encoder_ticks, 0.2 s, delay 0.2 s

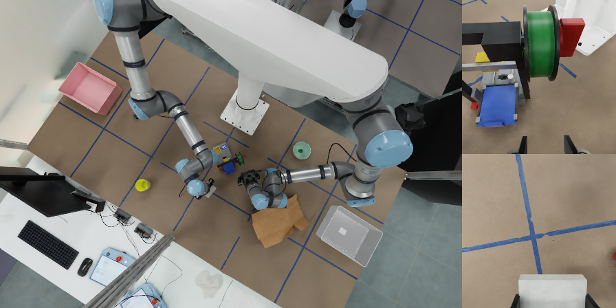R joints 38 -24 60 -82 117 165, 579 60 119, 2 10 -99, -98 18 -1, 78. L joints -42 -111 -93 -124 -147 59, 374 219 100, -34 -40 -85, -76 65 0, 50. Camera 445 151 1362, -10 -6 -99, -50 87 0
2476,1773,2727,1115,3378,3920,78,1574,789,992,642,376,2721,50

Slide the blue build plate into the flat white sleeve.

2476,1773,2727,1115,3378,3920,66,1553,670,1112,622,372,2675,50
